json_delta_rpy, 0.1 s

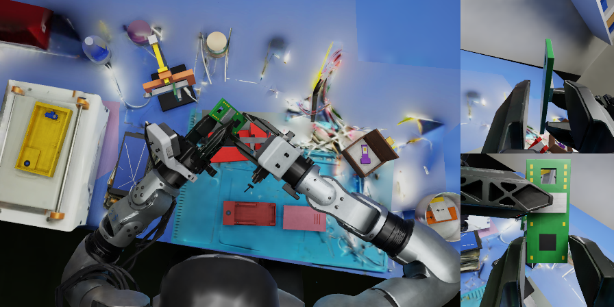R 295 -8 221, 61 77 -15, 79 -59 16, 33. L 299 21 244, 75 -66 12, -61 -59 53, 28. Camera 159 8 873, 14 0 -99, 4 -100 1

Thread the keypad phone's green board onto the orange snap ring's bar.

{"right": {"grip": 0.22}, "left": {"position": {"x": 0.6, "y": -0.8, "z": -0.1}}}
